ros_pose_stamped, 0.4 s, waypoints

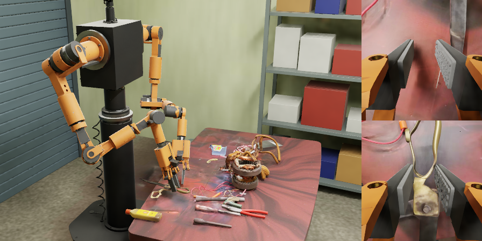R 376 -188 51, 33 -5 -94, -14 -99 1, 26. L 353 -81 20, 13 -53 -84, -97 -24 0, 27. Camera 938 -1681 939, -32 88 -34, 94 34 0
right_pose: {position: {x: 0.3762, y: -0.1877, z: 0.0506}, orientation: {x: 0.983, y: -0.067, z: 0.170, w: 0.015}}
right_gripper: {position: 0.0257}
left_pose: {position: {x: 0.3534, y: -0.0812, z: 0.0198}, orientation: {x: 0.754, y: -0.592, z: 0.223, w: 0.175}}
left_gripper: {position: 0.0268}

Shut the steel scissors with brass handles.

right_pose: {position: {x: 0.3744, y: -0.1969, z: 0.0485}, orientation: {x: 0.963, y: -0.208, z: 0.166, w: 0.040}}
right_gripper: {position: 0.0000}
left_pose: {position: {x: 0.3532, y: -0.0811, z: 0.0196}, orientation: {x: 0.754, y: -0.592, z: 0.223, w: 0.175}}
left_gripper: {position: 0.0278}
